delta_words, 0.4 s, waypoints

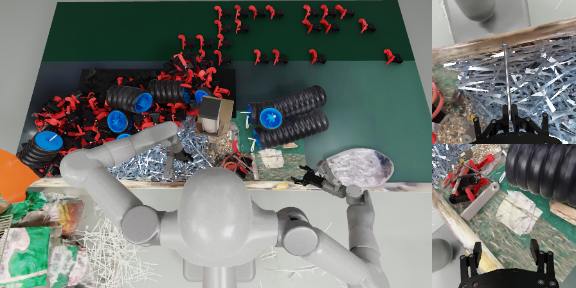R 388 1150 210, -68 56 48, 65 15 74, 71. L -170 1160 275, 17 96 -22, -97 21 13, 4. Camera 1281, -1 95 30, 100 1 0

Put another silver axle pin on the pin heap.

R right 0 tipaway 0 L left 79 up 68 away 113 tipaway 4 ccw 8 tipleft 12 close 4
